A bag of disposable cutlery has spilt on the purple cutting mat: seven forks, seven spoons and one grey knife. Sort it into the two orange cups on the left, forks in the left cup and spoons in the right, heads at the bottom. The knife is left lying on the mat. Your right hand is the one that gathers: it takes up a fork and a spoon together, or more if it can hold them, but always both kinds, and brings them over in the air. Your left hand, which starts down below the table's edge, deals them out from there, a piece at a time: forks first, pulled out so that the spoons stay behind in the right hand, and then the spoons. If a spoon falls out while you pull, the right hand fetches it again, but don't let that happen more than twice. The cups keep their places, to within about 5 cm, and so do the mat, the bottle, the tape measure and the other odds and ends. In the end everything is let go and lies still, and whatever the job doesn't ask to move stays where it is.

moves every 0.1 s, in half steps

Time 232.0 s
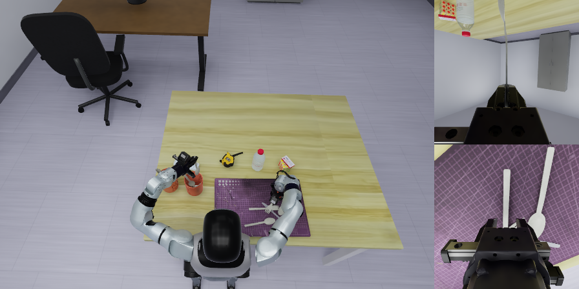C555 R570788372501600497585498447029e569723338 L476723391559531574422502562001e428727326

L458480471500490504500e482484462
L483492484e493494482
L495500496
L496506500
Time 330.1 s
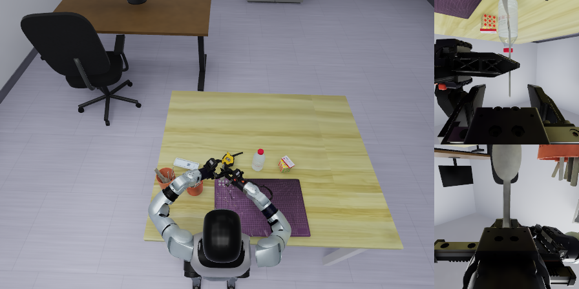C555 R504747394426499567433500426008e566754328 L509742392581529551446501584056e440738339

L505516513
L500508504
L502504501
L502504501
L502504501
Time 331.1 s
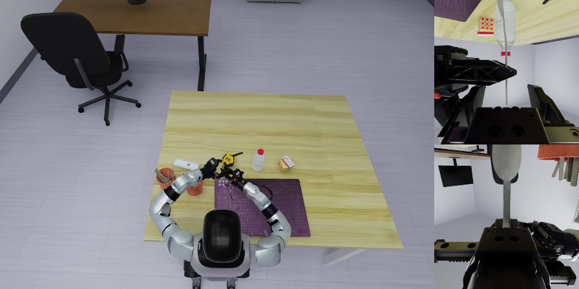C555 R504747394426499567433500426008e566754328 L509743393580530552445500583049e441739339

L502500501500500500460
L500500500500500500460
L500500500500500500477
L500500500500500500493
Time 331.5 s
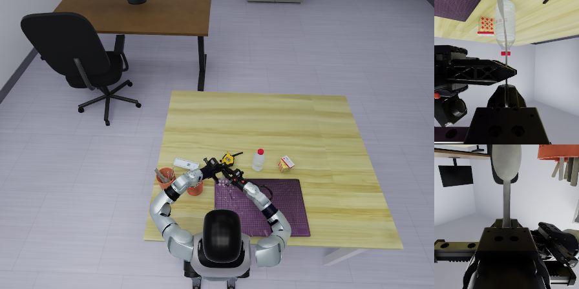C555 R504747394426499567433500426008e566754327 L509743393580530552445500583002e442739339

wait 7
R503500497
R507500494
R507500494
R506500496
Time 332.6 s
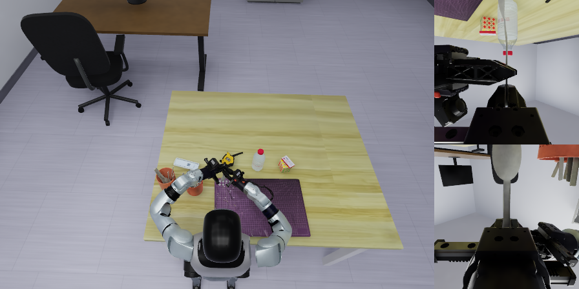C555 R505747393426499567433501426008e566754327 L510743393580530551446501584001e442739339

L497502503
L495502502
L495500502
L497500503
L497502503
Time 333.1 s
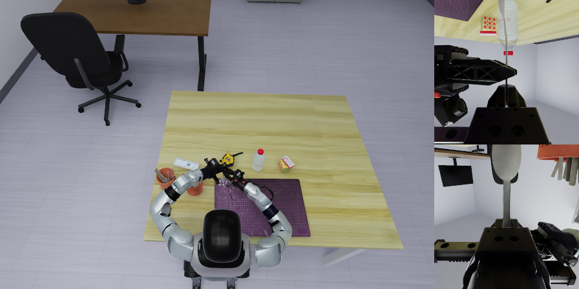C555 R505747393426499567433501426008e567754327 L510743392581530551446501584001e442739339

L496500505
L497500503
L497500503
L497500503
L497500503
hold
L497502501499498502516
L497504501500498500516
L500504500500500500511
L507502494
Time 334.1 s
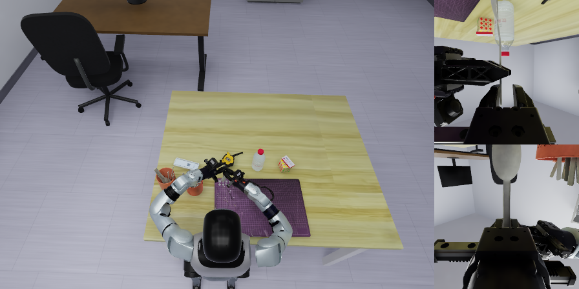C555 R505747392425499566434500425009e567754327 L509743393579530553444500583016e441739339

L507500494
L508502492
L508502492
L508500492
L507502494
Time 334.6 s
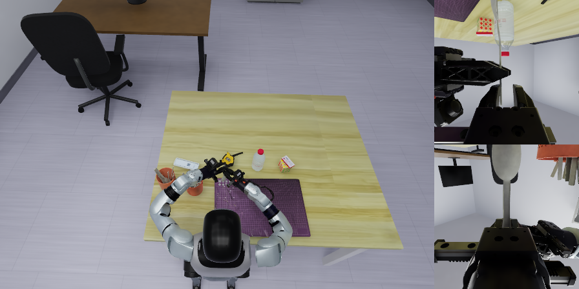C555 R506747393426499567433500426008e567754327 L509743393579530553444500583017e441739339

L506502496
L504500495
L504500495
L503500497
L503500497
L503498497
L503498497
L503498497
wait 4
L500500500500500500484
L500500500500500500484
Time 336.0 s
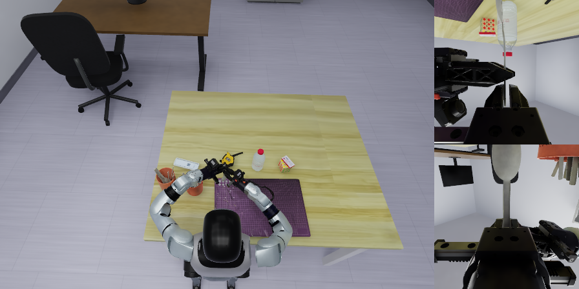C555 R506747393426499567433500426009e567754327 L510744392580530551446500584004e442739339

L498500504500498500495
L495500507
L495500507
L496500505
L497498503
L497500503
L497500503
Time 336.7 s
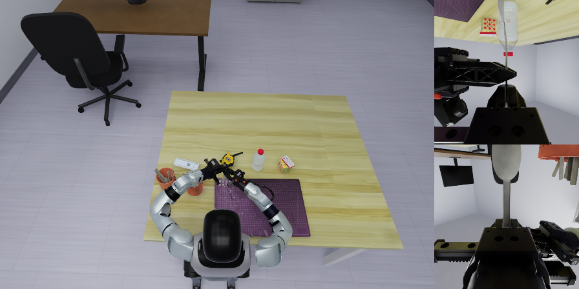C555 R506747393426499567433500426008e567754327 L510744392580530551446501584001e442739339

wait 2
R498500499500500500516
R498500499500500500516
R498500499500500500512
L508498492
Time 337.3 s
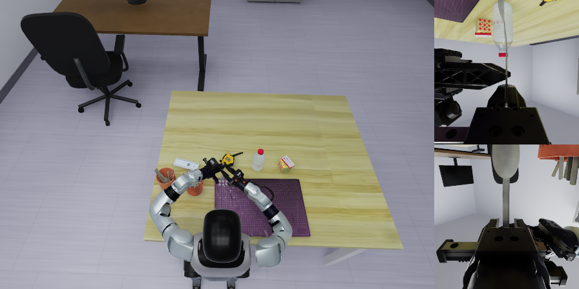C555 R506747393426499567433500426023e567754327 L509744394578531554443500582001e441739339

L507498494
L507498494
L504498495
R511500489 L503498497
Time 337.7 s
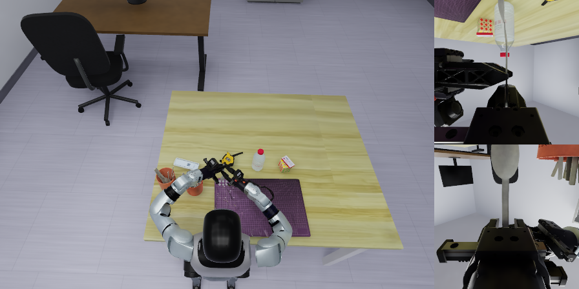C555 R505747392426499567433500426023e567754326 L509744393579531553444500583001e441739339

R522502479 L503498497
R528502475
R526496481
R522494485
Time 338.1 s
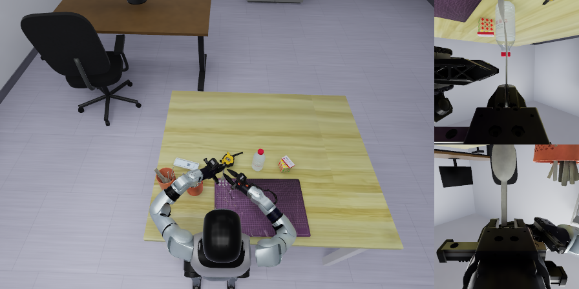C555 R509748389425500567433501425023e571754323 L509744393579531553445500583002e441739339

R520496489
R519496491
R517496490
R517496490
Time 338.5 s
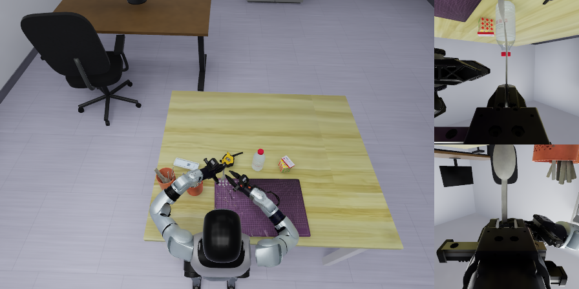C555 R511747387425500567433501425023e573754321 L509744393579531553445500583002e441739339

R515498491
R511498494
R509498499
R508498501
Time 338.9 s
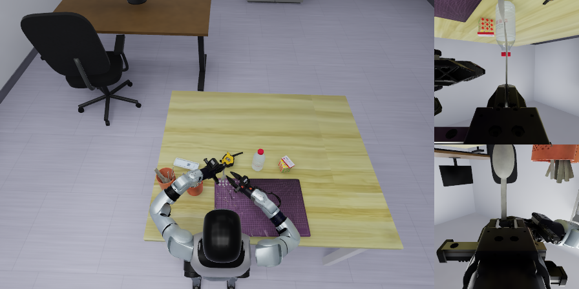C555 R512747385425499566434501425023e573754320 L509744393579531553445500583002e442739339

R508500501
R507500503
R507500503
R506500502
R506500502
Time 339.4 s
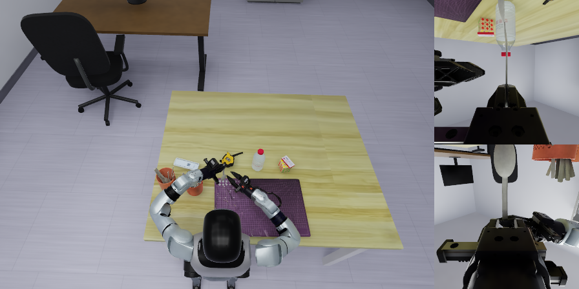C555 R513747386426499567433501426023e574754319 L509744393579531553445500583002e442739339

hold
hold
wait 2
L500488500
L500476500
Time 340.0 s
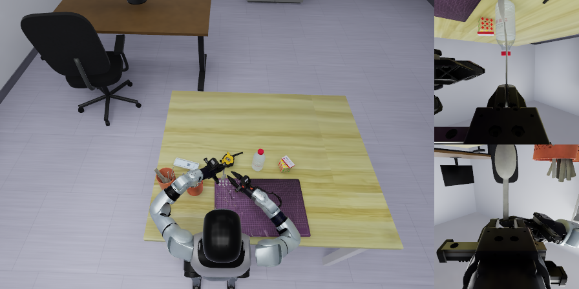C555 R513747386426499567433500426023e574754319 L510742393580530552445499584002e442738340

L500470500
L497470501
L495472502
L493470501
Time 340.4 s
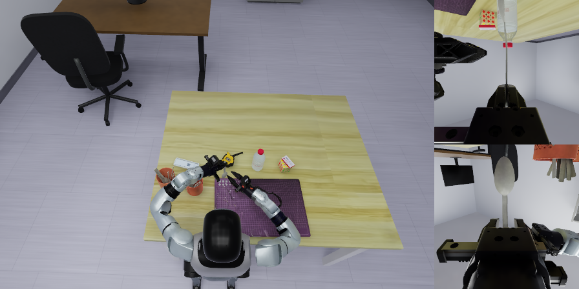C555 R513747386426499567433500426023e574754319 L510736392580530552446499584002e442735341

L492470503
L494472504
L494484504
L494496504
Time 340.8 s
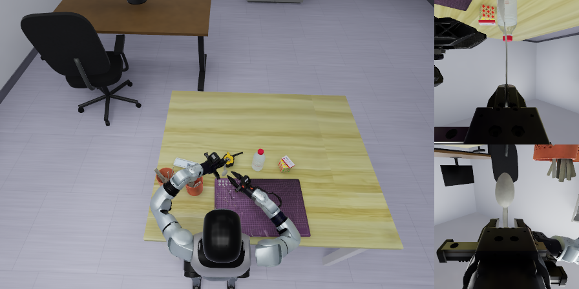C555 R513747386426499567433500426023e574754319 L510732392580530552446499584002e443732342

L494502504
L494502504
L494502504
L494502504
L497502503
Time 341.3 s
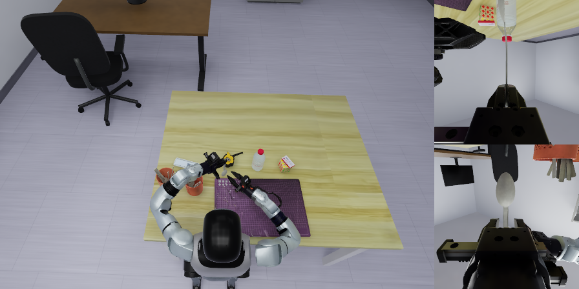C555 R513747386426499567433500426023e574754319 L510732393580530552445500584002e443732342

hold
hold
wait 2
L486498503498496499500e493500495
L454490506497488497500e475498483
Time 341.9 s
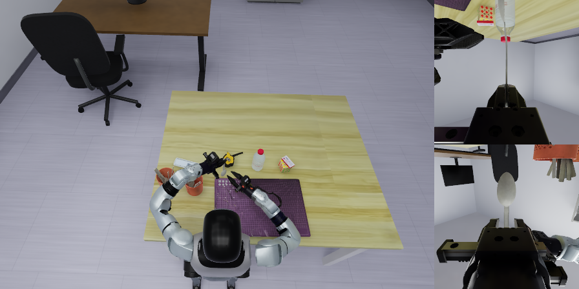C555 R513747386426499567433500426023e574754319 L508732393579531554443501582002e441732341

L412480508496476494500e455494463
L383470500497470492500e440490446
L371462486498468495500e437484434
L379456472501470498500e444476428
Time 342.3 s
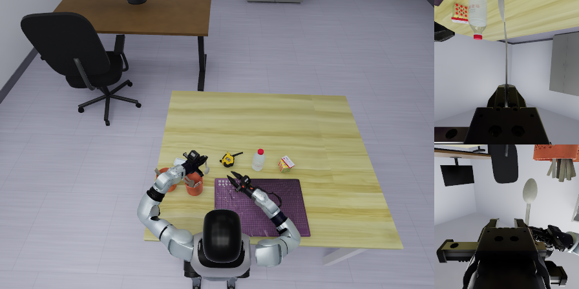C555 R513747386426499567433500426023e574754319 L485727394566531568427504569002e432729332

L401456462503474503500e454470430
L430464461502482505500e469472441
L461478470503490503500e482482462
L485490485e493494482
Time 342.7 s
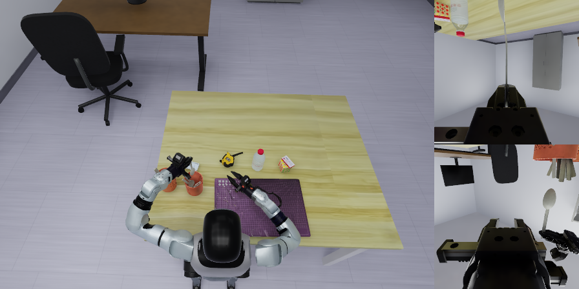C555 R513747386426499567433500426023e574754319 L472722389557531576420500559002e426725322

L498498495
hold
hold
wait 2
L498510506e500504500
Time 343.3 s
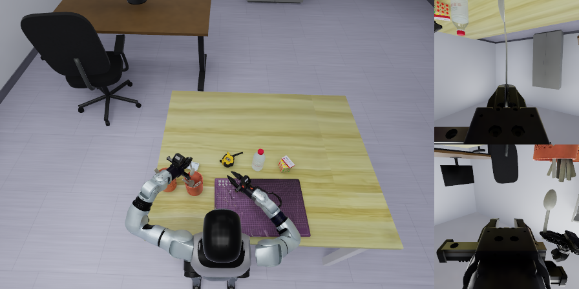C555 R513747386426499567433500426023e574754319 L472721389557530577420500559002e425726321

L494536519498496499500e500516500
L488572534498492499500e499534497
L486606538498492499500e499550493
L490622528e500558485
